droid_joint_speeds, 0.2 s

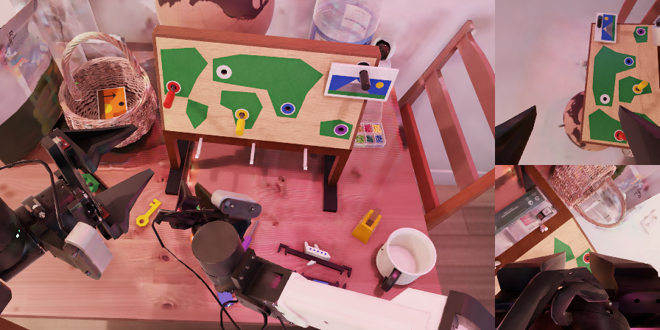R joints 60 100 62 22 36 49, 333 78 222, 89 39 -23, -17 76 63, 28. L joints -22 52 60 -10 22 81, 277 125 413, 72 -69 -4, -15 -10 -98, 80. Camera 0 4 849, 52 -3 -85, -1 -100 3

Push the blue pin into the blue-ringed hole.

[0.21, 0.46, 0.17, 0.29, 0.18, -0.40, 0.66, 0.01, 0.00, 0.00, 0.00, 0.01, 0.00, 0.08]
